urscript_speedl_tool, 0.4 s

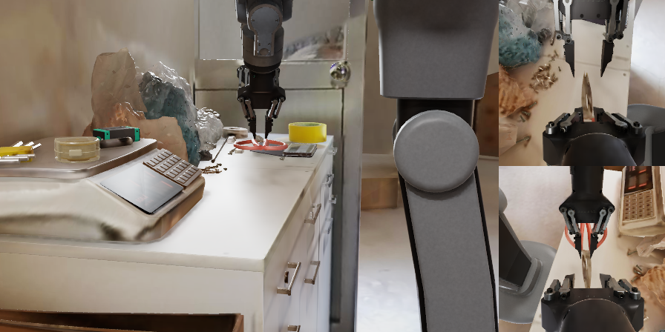R 21 143 1318, 1 87 -50, -100 0 -2, 44. L 22 180 1261, -1 86 50, 100 0 1, 19. Camera 276, 0 19 98, 100 0 0

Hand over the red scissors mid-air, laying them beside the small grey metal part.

speedl(in_tool([0.002, 0.000, 0.054, 0.02, 0.01, -0.04]), a=5) # right
rq_move(150) # right
speedl(in_tool([0.000, 0.000, 0.000, 0.00, 0.00, 0.00]), a=5) # left
rq_move(255) # left
